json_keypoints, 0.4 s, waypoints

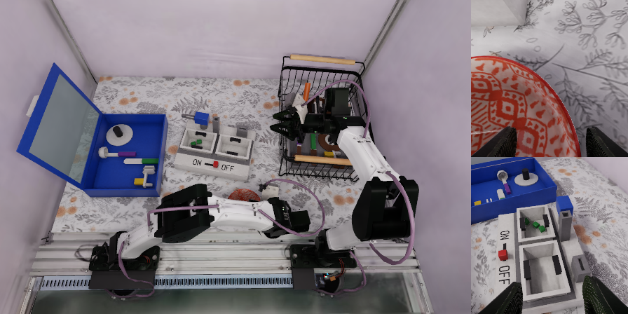R 349 -151 248, 33 85 -42, 93 -37 -1, 37. L 157 -103 48, 61 11 -78, -10 -97 -22, 45. Camera -165 8 937, 50 -4 -87, -2 -100 4
{"right": {"points": [309.6, -252.9, 298.5, 323.0, -140.8, 248.8, 375.9, -161.9, 248.2]}, "left": {"points": [83.4, -116.3, 142.2, 153.5, -134.4, 41.1, 159.9, -71.2, 55.2]}}

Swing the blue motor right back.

{"right": {"points": [309.5, -252.9, 298.5, 322.5, -140.7, 248.7, 376.2, -162.2, 248.0]}, "left": {"points": [50.0, -111.1, 215.6, 117.2, -131.2, 112.9, 125.4, -67.9, 126.6]}}
